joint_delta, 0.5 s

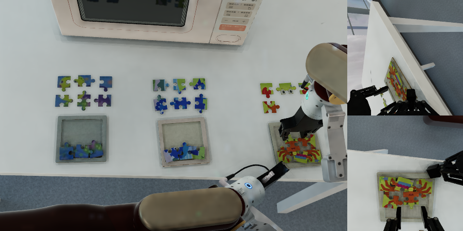R joints 99 40 -131 -71 -39 -58 28, 460 -329 30, -7 -5 -100, -13 99 -4, 37. L joints -48 -5 93 -72 34 26 -22, 382 -302 13, 43 -69 -58, -37 45 -81, 0. Camera 168 12 892, 36 -8 -93, -1 -100 8

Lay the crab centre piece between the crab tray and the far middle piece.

R487509512494495500506499
